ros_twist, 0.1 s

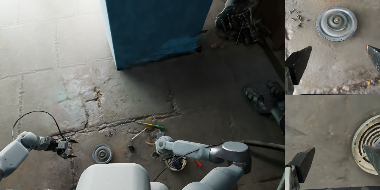R 294 -193 87, -1 0 -100, 17 -98 0, 76. L 328 333 171, 0 -69 -72, -100 0 0, 81. Camera 38 -50 1453, 46 -2 -89, -2 -100 2

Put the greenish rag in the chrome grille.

right_twist: {linear: {x: 0.095, y: 0.264, z: -0.022}, angular: {x: 0.00, y: 0.00, z: 0.00}}
right_gripper: {position: 0.077}
left_twist: {linear: {x: 0.000, y: 0.000, z: 0.000}, angular: {x: 0.00, y: 0.00, z: 0.00}}
left_gripper: {position: 0.080}
